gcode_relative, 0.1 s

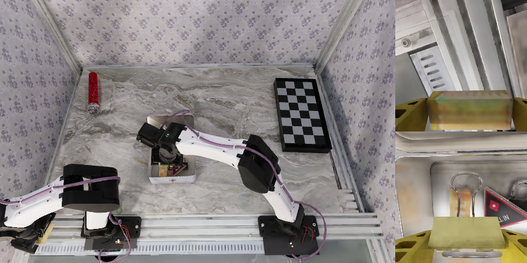R 214 120 83, 17 18 -97, 4 -98 -18, 51. L -26 507 69, 8 19 -98, 96 -29 2, 67. Camera -175 0 952, 51 1 -86, 0 -100 -1

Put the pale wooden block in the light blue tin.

T1 G91 G1 X-0.3 Y-0.6 Z-3.9 A-0.2 B0.1 C0.0 S43.7
T2 G91 G1 X7.8 Y0.1 Z2.1 A0.0 B-0.2 C-1.2 S61.3
